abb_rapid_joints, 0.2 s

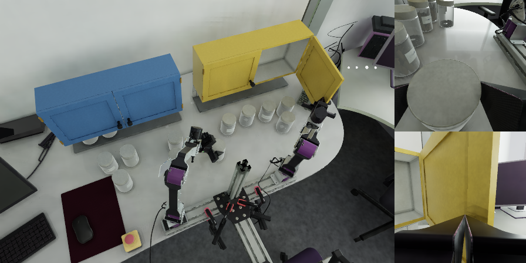R joints -56 78 26 53 -4 0, 235 -617 250, 62 -78 1, -78 -62 0, 0. L joints -38 103 53 -1 41 39, 256 -46 97, -2 -81 -58, -100 1 1, 77. Camera -294 315 1273, 49 -21 -85, -38 -92 1
T_ROB_R: MoveAbsJ [-55.5,78.0,25.8,52.7,-4.3,-0.1], vmax, fine, tool0;
T_ROB_R: g_MoveTo 0.0;
T_ROB_L: MoveAbsJ [-37.5,103.2,52.7,-0.8,40.9,38.9], vmax, fine, tool0;
T_ROB_L: g_MoveTo 76.7;

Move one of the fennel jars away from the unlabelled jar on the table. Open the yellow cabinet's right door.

T_ROB_R: MoveAbsJ [-55.2,77.6,25.4,52.6,-4.3,-0.3], vmax, fine, tool0;
T_ROB_L: g_MoveTo 41.5;
